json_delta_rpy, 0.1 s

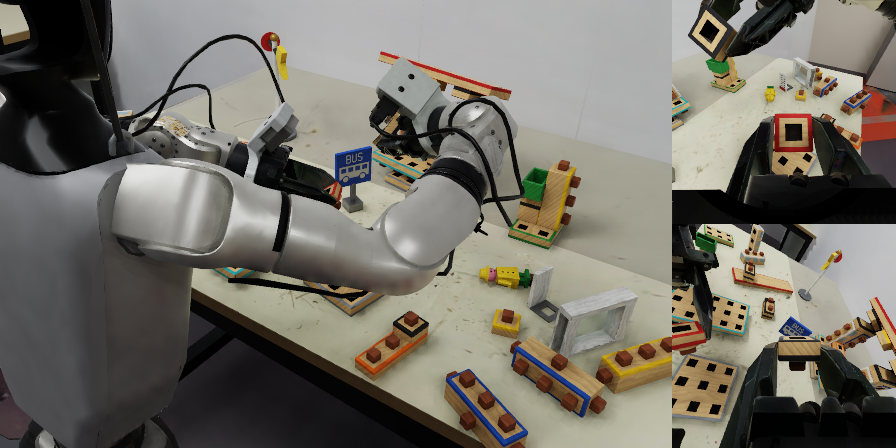R 367 -102 201, 30 85 -43, 89 -8 46, 31. L 277 -74 150, 43 -86 -25, -89 -45 3, 31. Camera -253 -467 541, 67 49 -55, 59 -81 0

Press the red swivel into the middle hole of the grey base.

{"right": {"grip": 0.00}, "left": {"position": {"x": 1.6, "y": -5.0, "z": -14.4}, "rotation": {"roll": 5.5, "pitch": 0.7, "yaw": -5.7}, "grip": 0.00}}
